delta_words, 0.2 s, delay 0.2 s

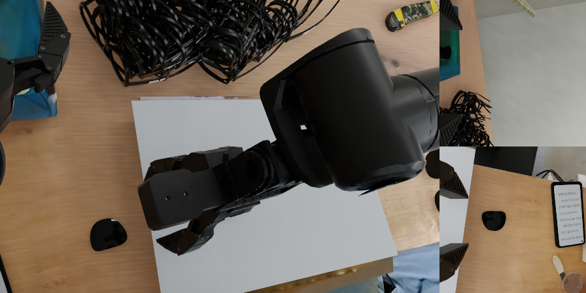R 144 663 116, -26 96 -9, -33 0 94, 66. L -77 518 324, 3 30 95, 100 0 -4, 108. Camera 759, 31 90 30, 94 -33 0

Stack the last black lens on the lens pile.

R left 46 down 16 near 16 tipaway 1 tipright 3 open 1
